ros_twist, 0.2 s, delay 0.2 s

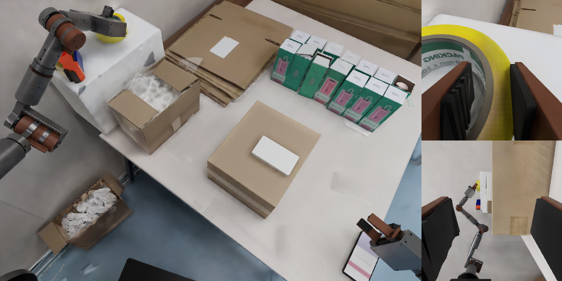R 422 -541 913, 53 85 1, 1 0 -100, 50. L 804 384 1079, 79 -6 -61, -9 -100 -1, 22. Camera 133 -151 1678, 47 14 -87, 29 -96 1

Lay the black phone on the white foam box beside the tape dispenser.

right_twist: {linear: {x: -0.122, y: -0.232, z: -0.083}, angular: {x: 0.01, y: -0.03, z: -0.02}}
right_gripper: {position: 0.045}
left_twist: {linear: {x: -0.001, y: -0.001, z: 0.032}, angular: {x: 0.00, y: 0.00, z: 0.00}}
left_gripper: {position: 0.000}
